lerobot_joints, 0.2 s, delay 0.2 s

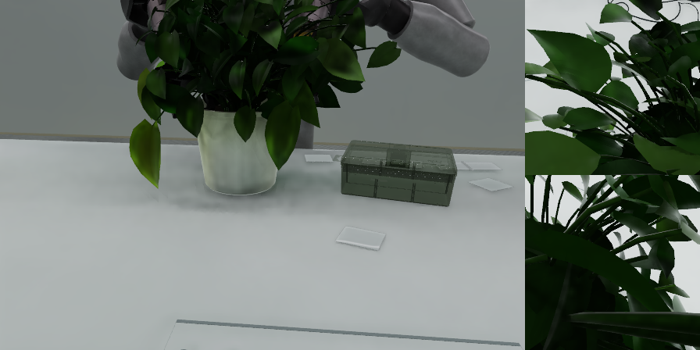R joints -3 22 -16 -129 26 67 -4, 419 -110 133, 68 35 -65, 46 -89 0, 45. L joints -25 28 56 -125 -87 39 80, 401 24 135, 70 -20 -69, -26 -97 1, 7. Camera 1047 41 245, -94 -7 -32, -8 100 1
{"right_j1.pos": -3.2, "right_j2.pos": 22.4, "right_j3.pos": -16.0, "right_j4.pos": -129.0, "right_j5.pos": 26.4, "right_j6.pos": 66.7, "right_j7.pos": -4.5, "right_grip.pos": 64, "left_j1.pos": -25.3, "left_j2.pos": 28.1, "left_j3.pos": 55.8, "left_j4.pos": -124.6, "left_j5.pos": -86.7, "left_j6.pos": 38.7, "left_j7.pos": 79.6, "left_grip.pos": 10}

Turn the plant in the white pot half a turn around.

{"right_j1.pos": -3.4, "right_j2.pos": 22.5, "right_j3.pos": -15.9, "right_j4.pos": -129.2, "right_j5.pos": 26.4, "right_j6.pos": 66.6, "right_j7.pos": -4.5, "right_grip.pos": 0, "left_j1.pos": -24.2, "left_j2.pos": 27.5, "left_j3.pos": 54.6, "left_j4.pos": -124.8, "left_j5.pos": -86.8, "left_j6.pos": 39.9, "left_j7.pos": 79.6, "left_grip.pos": 62}
